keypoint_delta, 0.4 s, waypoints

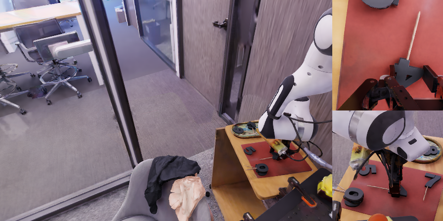R 448 824 597, 0 100 0, -31 0 95, 46. Camera 839, -6 64 77, 100 10 0

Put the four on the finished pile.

R451445465488501538513501460
